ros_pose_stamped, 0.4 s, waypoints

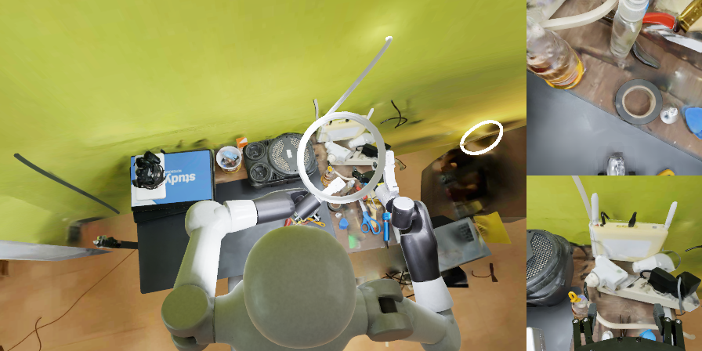R 458 -332 212, 81 14 -57, 16 -99 -2, 69. L 355 -153 21, 15 -22 -96, -82 -58 0, 30. Camera 33 40 1360, 34 0 -94, -6 -100 -2
right_pose: {position: {x: 0.4581, y: -0.3323, z: 0.2116}, orientation: {x: -0.884, y: -0.068, z: -0.460, w: 0.045}}
right_gripper: {position: 0.0694}
left_pose: {position: {x: 0.3545, y: -0.1530, z: 0.0209}, orientation: {x: 0.880, y: -0.455, z: 0.119, w: 0.061}}
left_gripper: {position: 0.0299}

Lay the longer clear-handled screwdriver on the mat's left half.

right_pose: {position: {x: 0.4585, y: -0.3322, z: 0.2124}, orientation: {x: -0.884, y: -0.068, z: -0.460, w: 0.046}}
left_pose: {position: {x: 0.3545, y: -0.1530, z: 0.0229}, orientation: {x: 0.881, y: -0.454, z: 0.119, w: 0.062}}
left_gripper: {position: 0.0000}
